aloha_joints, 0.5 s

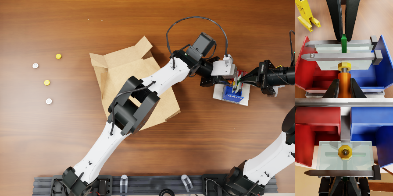R joints -29 116 83 -70 -44 69, 344 -304 94, 18 69 -70, -97 25 1, 5. L joints -42 150 120 -22 50 45, 356 -257 57, -23 -84 -49, -96 27 -1, 14. Camera 29 37 896, 30 -1 -95, -1 -100 0
[-0.740, 2.610, 2.101, -0.376, 0.872, 0.777, 0.15, -0.507, 2.031, 1.448, -1.230, -0.761, 1.206, 0.05]

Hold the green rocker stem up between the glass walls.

[-0.762, 2.635, 2.151, -0.381, 0.852, 0.746, 0.13, -0.507, 2.024, 1.441, -1.228, -0.761, 1.209, 0.03]
